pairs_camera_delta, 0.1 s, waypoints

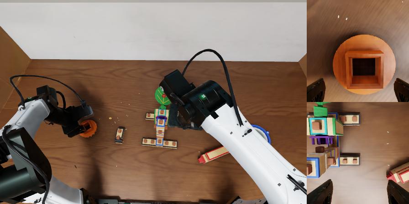R 101 63 566, 5 25 97, 99 10 -8, 55. L -321 101 743, 24 35 91, 49 76 -42, 70. Camera 754, -2 -49 -87

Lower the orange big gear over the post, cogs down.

R: position x=+0 y=+0 z=+0 rotation rx=+0.2 ry=+0.1 rz=+0.0 grip=+1 | L: position x=+6 y=+8 z=+11 rotation rx=-0.7 ry=-0.2 rz=-0.6 grip=-1
